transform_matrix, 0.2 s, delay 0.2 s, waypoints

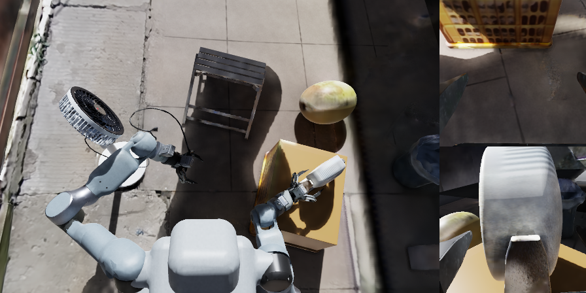R 352 -492 415, 53 -84 -8, -84 -54 -2, 100. L 386 11 400, -18 -73 -66, -97 24 0, 101. Camera 11 5 1749, 34 -6 -94, -2 -100 5
right matrix: 0.029 -0.844 0.535 0.352 -0.077 -0.535 -0.841 -0.492 0.997 -0.017 -0.081 0.415; gripper: 0.100
left matrix: -0.159 -0.970 -0.185 0.386 -0.640 0.243 -0.729 0.011 0.752 0.002 -0.659 0.400; gripper: 0.101

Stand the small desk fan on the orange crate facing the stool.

right matrix: 0.042 -0.841 0.539 0.338 -0.079 -0.540 -0.838 -0.468 0.996 -0.007 -0.089 0.418; gripper: 0.101
left matrix: -0.168 -0.968 -0.185 0.386 -0.643 0.250 -0.723 0.011 0.747 -0.002 -0.665 0.400
